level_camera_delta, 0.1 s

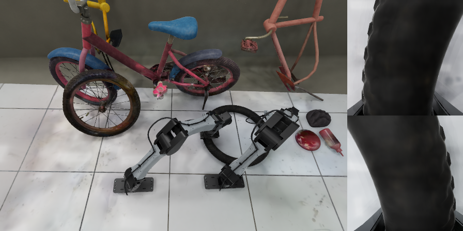R 538 964 485, -4 98 20, 100 3 6, 48. L 191 962 464, -1 98 20, 100 1 5, 50. Camera 980, 0 85 53, 100 0 0

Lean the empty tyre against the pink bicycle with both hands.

R502470501499500499457 L500468501500500500460
